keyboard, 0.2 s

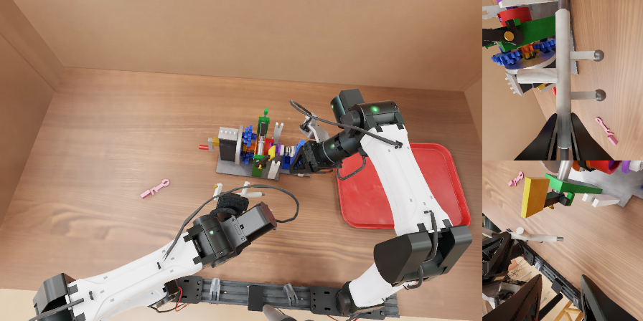R 154 641 254, -59 80 -12, 77 60 22, 36. L -17 688 193, -1 70 71, -26 69 -68, 13. Camera 868, 1 92 40, 100 -2 0

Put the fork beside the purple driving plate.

R> x1 L> d25 f2 w5 i1 e1 j3 x13
